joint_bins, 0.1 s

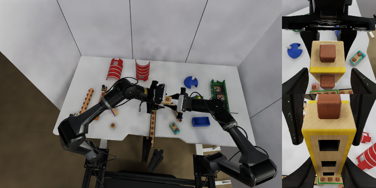R joints 23 67 -54 63 49 -104, 227 -53 272, 27 86 -43, 92 -10 37, 31. L joints -49 83 -89 -19 58 60, 214 -30 304, 18 -71 -68, -93 11 -35, 55. Camera -149 49 993, 49 3 -87, 7 -100 1

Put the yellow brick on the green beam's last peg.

128 128 128 128 129 127 0 128 128 128 128 127 128 33
